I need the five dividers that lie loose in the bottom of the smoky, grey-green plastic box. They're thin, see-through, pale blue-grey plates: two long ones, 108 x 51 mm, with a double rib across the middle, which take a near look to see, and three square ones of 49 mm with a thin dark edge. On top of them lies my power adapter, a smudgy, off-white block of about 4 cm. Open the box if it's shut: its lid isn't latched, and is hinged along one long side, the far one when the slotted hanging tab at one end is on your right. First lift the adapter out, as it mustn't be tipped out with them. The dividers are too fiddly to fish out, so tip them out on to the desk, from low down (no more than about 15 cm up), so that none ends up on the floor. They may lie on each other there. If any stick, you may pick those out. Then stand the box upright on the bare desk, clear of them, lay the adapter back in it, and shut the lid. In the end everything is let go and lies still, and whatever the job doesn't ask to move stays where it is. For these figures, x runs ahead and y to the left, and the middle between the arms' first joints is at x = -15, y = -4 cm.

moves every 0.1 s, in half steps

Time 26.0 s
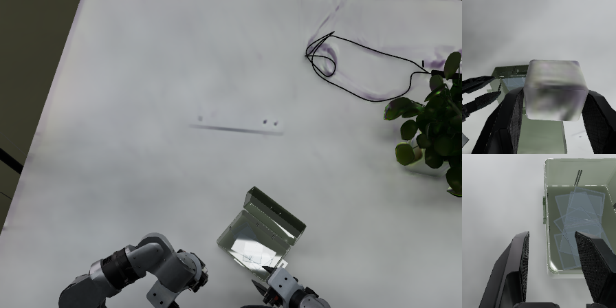C565 R518747284433551554564502577037e565731220 L483719282514598515428499570043e440675264

R494494500
R496496500
R498496500
hold
hold
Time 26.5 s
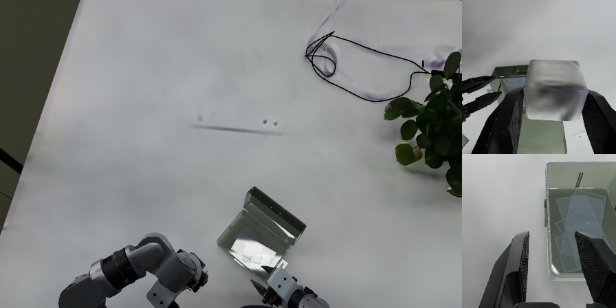C565 R518747284433551554564501577037e565731220 L483719282514598515428499570043e440675264

hold
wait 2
R485522513
R470544527
R466554527
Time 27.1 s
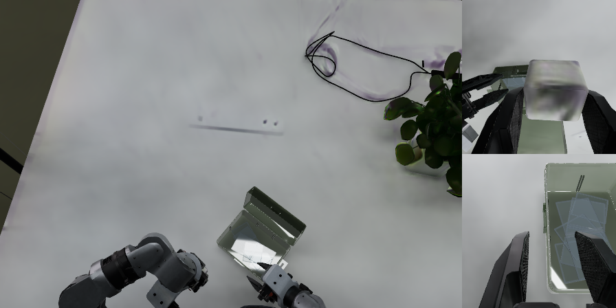C565 R515750287433550555564501577037e563732222 L483719282514598515428499570043e440675264

R468556523
R470554521
R479540514
R492522503
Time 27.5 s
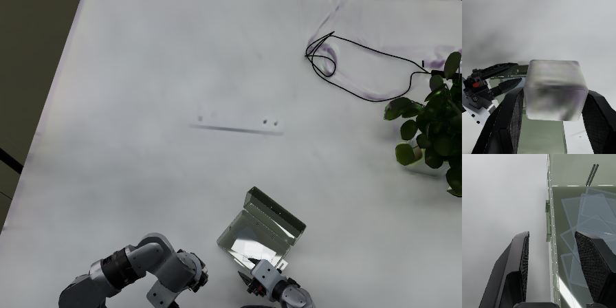C565 R510757291433550555564501577037e560734225 L483719282514598515428499570043e440675264

R498508498
R500506498
R500506498498500498464
R500506498498500498464
